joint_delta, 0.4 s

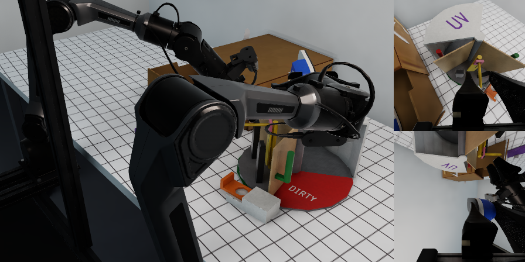R joints -5 81 -58 88 57 75, 372 -146 294, 58 77 -26, -80 60 -1, 34. L joints -44 102 -79 5 31 -11, 379 -5 169, 53 -37 -76, -56 -83 1, 40. Camera -207 -587 626, 51 68 -53, 80 -60 0

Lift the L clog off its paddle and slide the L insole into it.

R496501508514497500466 L489515503504448502499
